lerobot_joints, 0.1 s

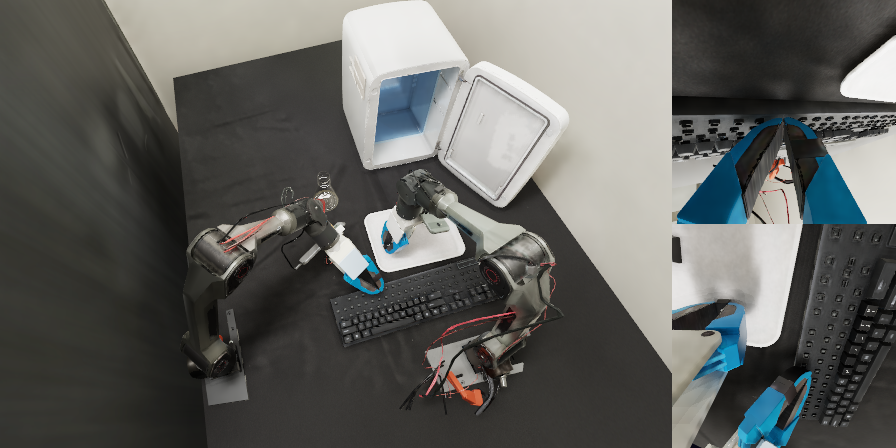R joints 13 103 -75 0 66 -123, 302 -120 23, -1 0 -100, -93 -36 1, 14. L joints 35 114 -70 -51 61 93, 173 -76 31, -40 -56 -73, 64 -74 22, 0. Camera -135 26 955, 48 0 -88, -2 -100 -2
{"right_j1.pos": 13.2, "right_j2.pos": 102.6, "right_j3.pos": -75.4, "right_j4.pos": 0.3, "right_j5.pos": 65.8, "right_j6.pos": -123.2, "right_grip.pos": 10, "left_j1.pos": 35.2, "left_j2.pos": 113.7, "left_j3.pos": -69.9, "left_j4.pos": -51.4, "left_j5.pos": 61.5, "left_j6.pos": 92.6, "left_grip.pos": 0}

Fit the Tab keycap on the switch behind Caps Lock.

{"right_j1.pos": 13.3, "right_j2.pos": 98.9, "right_j3.pos": -74.9, "right_j4.pos": 0.3, "right_j5.pos": 66.9, "right_j6.pos": -123.1, "right_grip.pos": 7, "left_j1.pos": 34.4, "left_j2.pos": 115.9, "left_j3.pos": -69.6, "left_j4.pos": -50.2, "left_j5.pos": 59.5, "left_j6.pos": 92.1, "left_grip.pos": 0}
